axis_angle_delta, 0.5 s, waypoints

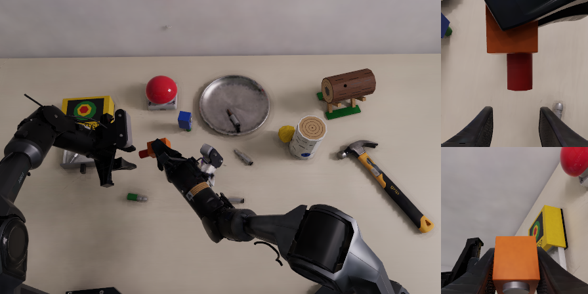R 341 133 156, 79 60 -9, 9 -26 -96, 28. L 329 210 131, 10 -48 -87, -99 -11 -5, 37. Camera 1 1 876, 43 0 -90, -2 -100 0

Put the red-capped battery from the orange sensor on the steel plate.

right position: 0.0 0.0 0.0; rotation: -0.62 0.10 0.78 0.1; gripper: 1.7
left position: 0.4 -0.4 0.7; rotation: -0.73 -0.58 0.36 1.6; gripper: 3.9
